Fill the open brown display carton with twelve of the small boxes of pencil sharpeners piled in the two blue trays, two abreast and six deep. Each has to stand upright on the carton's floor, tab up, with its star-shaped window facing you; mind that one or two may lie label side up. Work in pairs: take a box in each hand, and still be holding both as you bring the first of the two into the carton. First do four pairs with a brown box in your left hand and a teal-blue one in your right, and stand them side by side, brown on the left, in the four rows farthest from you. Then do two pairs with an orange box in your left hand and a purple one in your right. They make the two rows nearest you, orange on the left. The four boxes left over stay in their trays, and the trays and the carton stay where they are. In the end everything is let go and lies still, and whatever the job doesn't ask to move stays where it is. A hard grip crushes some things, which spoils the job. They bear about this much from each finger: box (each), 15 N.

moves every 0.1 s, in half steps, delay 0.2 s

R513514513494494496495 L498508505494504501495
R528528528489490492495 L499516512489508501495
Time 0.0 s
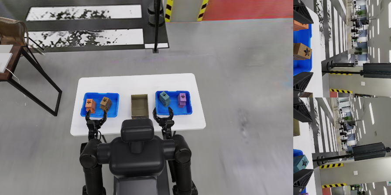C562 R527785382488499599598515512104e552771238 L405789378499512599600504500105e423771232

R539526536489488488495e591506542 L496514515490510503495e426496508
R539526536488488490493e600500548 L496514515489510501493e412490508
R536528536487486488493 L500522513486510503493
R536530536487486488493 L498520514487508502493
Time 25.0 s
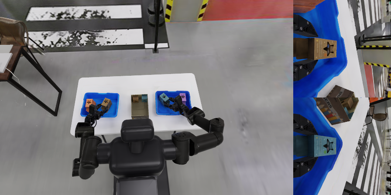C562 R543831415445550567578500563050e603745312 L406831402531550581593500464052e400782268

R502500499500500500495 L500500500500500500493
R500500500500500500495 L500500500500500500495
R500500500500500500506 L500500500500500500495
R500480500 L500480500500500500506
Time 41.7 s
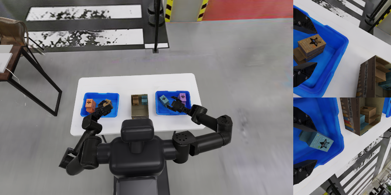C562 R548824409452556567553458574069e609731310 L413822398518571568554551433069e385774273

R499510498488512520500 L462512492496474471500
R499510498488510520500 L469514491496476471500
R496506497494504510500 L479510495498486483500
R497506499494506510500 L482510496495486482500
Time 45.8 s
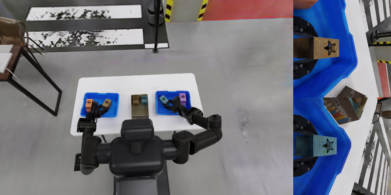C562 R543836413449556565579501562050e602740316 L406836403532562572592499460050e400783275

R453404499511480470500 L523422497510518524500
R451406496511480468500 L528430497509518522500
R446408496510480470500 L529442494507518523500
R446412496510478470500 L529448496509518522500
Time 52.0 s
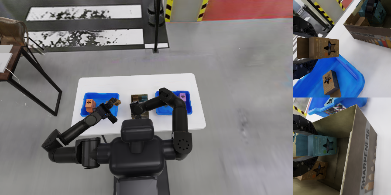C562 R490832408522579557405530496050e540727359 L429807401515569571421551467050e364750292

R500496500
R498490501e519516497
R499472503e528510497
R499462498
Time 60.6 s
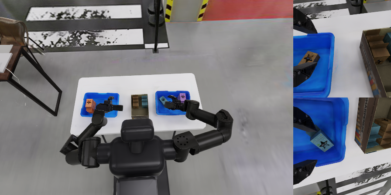C562 R546824408464573558518444581069e608726314 L424815401508581558499558419069e382772290

R502514499491516518500e498516496 L458528492495470473500
R504516500491518518500e499516494 L458528492494470474500
R504518498489518519500 L459530494494470474500
R502516499488518517500 L460528496494470474500
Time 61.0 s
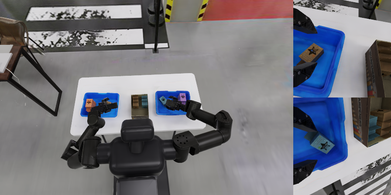C562 R546827408462572558536453581069e608728314 L417820400511581557527553420069e385775284

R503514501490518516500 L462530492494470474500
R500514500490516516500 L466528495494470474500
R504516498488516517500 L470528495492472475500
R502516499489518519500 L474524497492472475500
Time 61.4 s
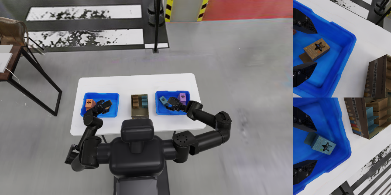C562 R547830408460571558552466578069e607730314 L410826399515581556553541426069e391778281

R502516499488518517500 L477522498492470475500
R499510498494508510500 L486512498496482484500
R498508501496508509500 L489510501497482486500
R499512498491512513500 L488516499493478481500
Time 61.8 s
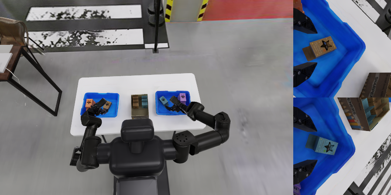C562 R548832408459571558564477574069e607732314 L406830398518581555571528435069e397781281

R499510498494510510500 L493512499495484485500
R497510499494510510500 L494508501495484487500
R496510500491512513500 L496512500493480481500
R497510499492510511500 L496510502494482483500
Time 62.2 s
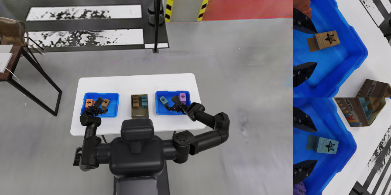C562 R548834408458570558572487568069e607733314 L404833398520581555581517444069e401783282

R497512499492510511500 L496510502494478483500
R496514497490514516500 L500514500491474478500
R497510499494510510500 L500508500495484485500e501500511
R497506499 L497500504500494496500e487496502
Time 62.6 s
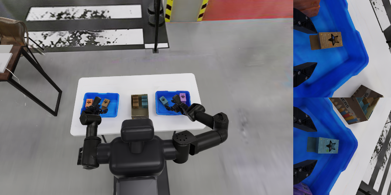C562 R548836408456569557579499562069e606734315 L404836397523581553591502458069e405784285

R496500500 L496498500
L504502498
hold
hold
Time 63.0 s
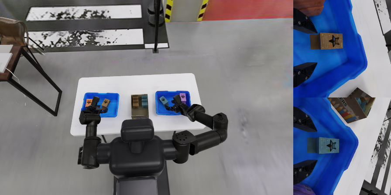C562 R548836408457569557580500561069e605735315 L403835398523581554592500460069e406785285

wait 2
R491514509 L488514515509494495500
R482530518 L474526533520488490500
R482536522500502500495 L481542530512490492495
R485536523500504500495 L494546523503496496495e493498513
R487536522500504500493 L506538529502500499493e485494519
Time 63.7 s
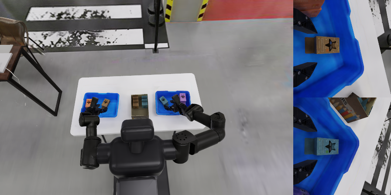C562 R545841411457570557580500560069e602739318 L401841403523575562594500465069e408785285

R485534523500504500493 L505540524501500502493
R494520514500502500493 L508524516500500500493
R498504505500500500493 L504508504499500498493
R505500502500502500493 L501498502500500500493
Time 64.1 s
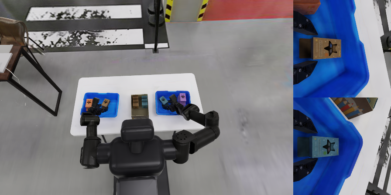C562 R541848414457570558581500559060e598743322 L402848407523575562594500465061e408785288

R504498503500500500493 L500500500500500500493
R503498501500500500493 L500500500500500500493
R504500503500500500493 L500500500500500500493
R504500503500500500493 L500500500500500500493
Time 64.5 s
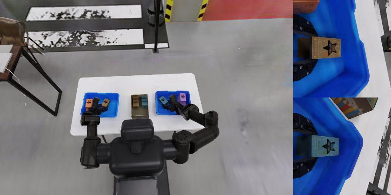C562 R542848414457570558581501559052e597744322 L402847408523574563594500465053e408785289

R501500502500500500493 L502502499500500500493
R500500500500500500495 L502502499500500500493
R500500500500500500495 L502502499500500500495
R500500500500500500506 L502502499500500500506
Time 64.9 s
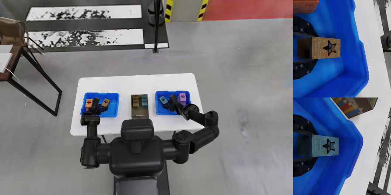C562 R542848415458570558581501559050e598744322 L402847408523574563594500465050e408785289

R500480500 L502482499e483496497
R500460500 L502462499e476494497
R497430504509490491500 L513434500505510509500
R494412505515478481500 L530420498509518518500
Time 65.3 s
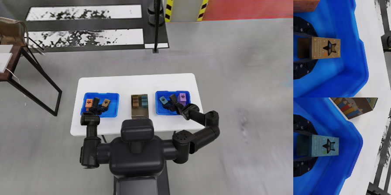C562 R543845414458570557581501559050e600741321 L402845407523575562594499466050e406785287

R491400505518474478500 L544424494510522520500
R490398503517474476500 L549430491508522521500
R489400501515474477500 L547438492508522521500
R487402502516474478500e520468477 L546442493510522520500
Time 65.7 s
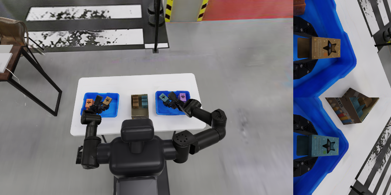C562 R542827414460571558568481571050e605732318 L410830405522575563588513454050e401783285

R490412503516474478500e516476478 L538452492508522521500
R489420501516474478500 L537456493508522521500e461482502
R488436499515474477500 L523470497508522521500
R487444500517474476500 L512480501508522521500
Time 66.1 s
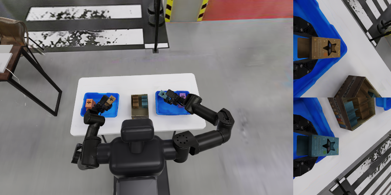C562 R541810413461572557548463579050e608725315 L418821403521575563576528442050e395781283

R482456496515474477500 L505488502508522521500
R478460493515474477500 L507488501508522521500
R472464489515474477500 L506488499508520521500
R469470487514476475500 L509488500508522521500
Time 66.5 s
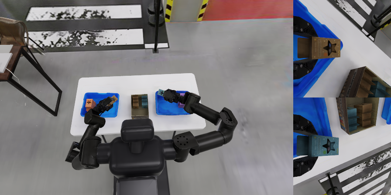C562 R538800413463572559524446581050e609722314 L420818403520574564562541433050e388777283

R463478485514476475500 L507488501508522521500
R456482484512474476500 L505488502508520521500
R457492481512474476500 L507488501508520521500
R455498482514476475500 L507488501508522521500
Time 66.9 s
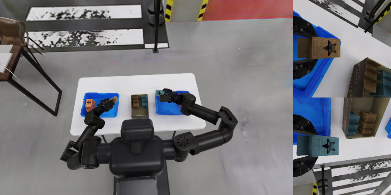C562 R532795411467573560498436577050e608722316 L421817403519574565544553427050e382772284

R456506480512476474500 L507486501508522521500
R453506479512474474500 L505486502508520521500
R459510481513476473500 L507488501506522521500
R458512479512476474500e479518529 L507488501506522521500
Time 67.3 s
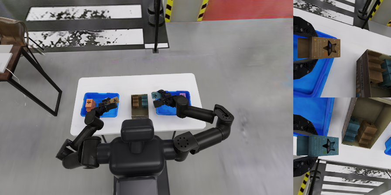C562 R524795408471573562472431567050e605723321 L422815403517573566525561425050e377768285

R458514479511478472500e476518532 L508486503508520521500
R461518480510478470500 L509488500508520521500
R457518477508478471500 L509488500506522521500
R462512483510480470500 L507488501505522520500
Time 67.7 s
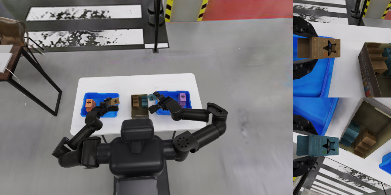C562 R516798404476573564447435554050e600725328 L424814402516573567504567426050e373764286

R460514482510478470500 L505486502506520521500
R462514483509478469500 L504490500506520521500
R465512484508480467500 L509488500505522520500
R463512485509482469500 L505488502506522521500
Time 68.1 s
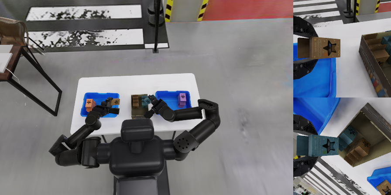C562 R508800401482573566426446540050e592725338 L425813402515573567482569429050e370759288

R461512486508482467500 L505488502506520521500
R463512485507482465500 L504490500506520521500
R465508489508482467500e440496537 L505488502506520521500
R470510489505482466500e442496532 L504490500506520521500
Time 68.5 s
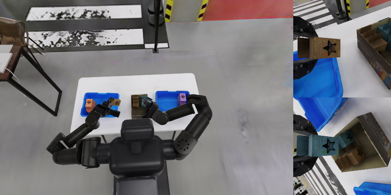C562 R500802398491572569411464526050e579723348 L426811402514572568462567436050e367756290

R472510489503482465500 L505488502506520521500
R471504492504482464500 L504490500505520522500
R484500499503490480500 L503490501504512512500
R486502498502490481500 L501492502504512512500
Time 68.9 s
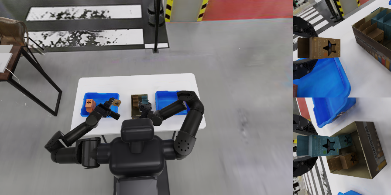C562 R494804395501572570402488514050e567721354 L428810401513572568443561446050e366753292

R487504496500490473500 L503490501504516516500
R486500498501492479500 L501492502505512513500
R489498501501492479500 L502492504505510513500
R490502498498490474500 L504492500504514516500
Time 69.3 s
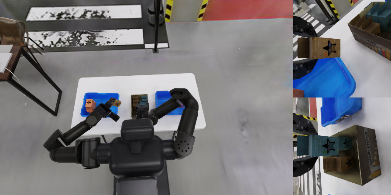C562 R491805394507571570400502507050e558718358 L428808401512572569433557452050e365751293

R487500497500490478500 L504490503505512513500
R488498499499490476500 L503490501504514516500
R487500497497486468500 L506490499503518519500
R489496501499490480500 L504490503504512512500
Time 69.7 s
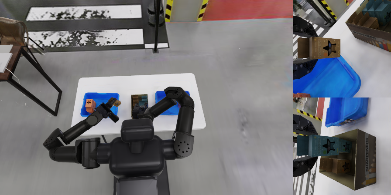C562 R490806393515570570402521500050e550716359 L429808401511572569423550460050e364750294

R493496504e500508500 L499492503502504504500
Re508512498 L498496501
L499496503
L501496502
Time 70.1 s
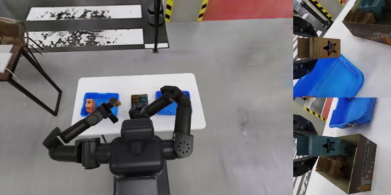C562 R488805393518569570405529496050e546715360 L429807401511572569419546464050e364749295

L501496502
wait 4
R501528502
R502558504501500502500
R504576503
R504576504
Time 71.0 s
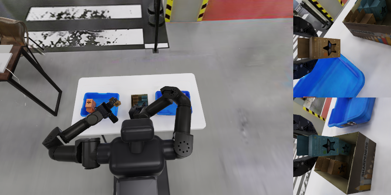C562 R488811394517569571404528496050e546719359 L430807401511571569419546465050e364749296

R503556505e504556491
R505550511e512556487
R508558516
R508548521
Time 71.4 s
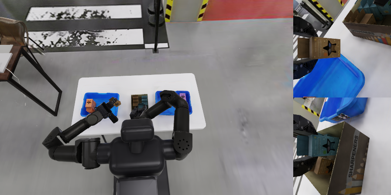C562 R489823396517569571404529496050e545728358 L430807401511571569419546465050e364749296

R511536521
R506520517e513528491
R503512510e515528490
R502506504
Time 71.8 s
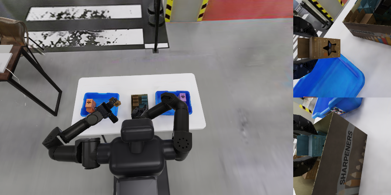C562 R490831400517569571404529495050e546734357 L430807401511571569419546465050e364749296

hold
R499500503500500500514
R498500505500500500506
R497496504
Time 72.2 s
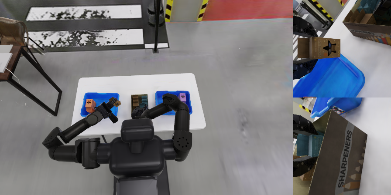C562 R491831401518569570404529496052e547737356 L430807401511571569419546465050e364749296

R498490501
R497472499e520498499
R499454503e525490501
R500440500504504507500
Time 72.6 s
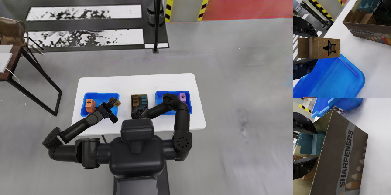C562 R491829401518569570405530496056e549736356 L430807401511571569419546465050e364749296

R504428503505506511500
R503442505505504509500
R523454506505504509500 L521494496503502505500
R547458508505506509500 L539490494503506510500
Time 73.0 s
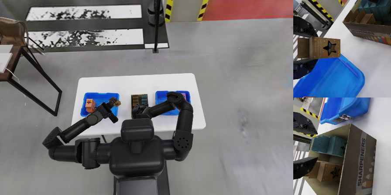C562 R492817401517568571403525499056e556732356 L430807401511571569419546465050e364750296

R549462509505506506500 L547490492502508508500
R546472506506506508500 L550486493504506512500
R552482505506508512500 L563484491505506513500
R557490507505508513513 L572486488505510513500
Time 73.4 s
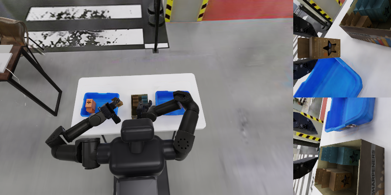C562 R501810402516566573402518505056e566728354 L436805400507571570414539468050e368754299

R557492507506508512513 L569488490503510514500
R557492507506510512510 L571492489503508514500
R556496505504508512500 L572494491503508514500
R555498503505508513500 L566502489501510515500
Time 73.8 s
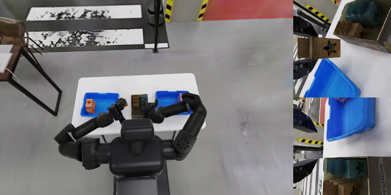C562 R513808404514564575401508512068e577727348 L450802398503570572408530474050e376760306

R555498503506508512500 L559502493503508514500
R550500502505508511500 L550504493504508516500
R546500502505508513500e543512460 L547506492502508517500
R538500501505508513500e538512460 L542506494501508515500
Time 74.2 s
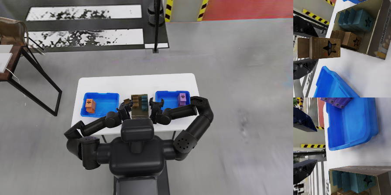C562 R524807406513562577402499517069e587728341 L462802395499569573404519480050e386766313

R537500502505508513500 L540506495501508515500
R528498502505508515500 L531506495502508517500e539516516
R530498501505508513500 L531506495501508515500e539514514
R515500499502504508500 L517506498500502509500
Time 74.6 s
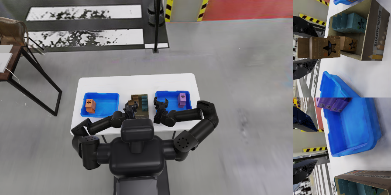C562 R532807406511560579403488523069e594729335 L470803394495567574401507486050e393768317

R514498502504504507500 L515504499500504509500
R513498503505504511500 L517504498500506513500
R513502500502504508500 L517502498500504509500
R511500499502504508500 L514502497500504509500
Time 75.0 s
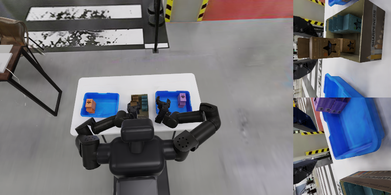C562 R535807407510559580405481525069e597730331 L473804394491567574401499490050e398769320

R512496501503506510500 L513504498502504513500
R511500499503506510500 L513504500501504511500
R512500501505506511500 L513504498499506512500
R513500500504506512500 L514502497500506513500
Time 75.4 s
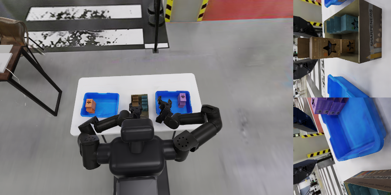C562 R538806407509558581408474528069e599730328 L476805393489566574401492492050e402769322

R511502499502504508500 L513502498500504509500
L506502499
hold
hold
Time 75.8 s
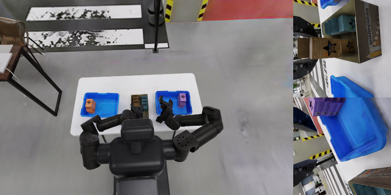C562 R539807407508557582410469530069e600731327 L477805393487565575401486495050e405769324

hold
L502524499
L504544500499500503500
L503564501
L504572507
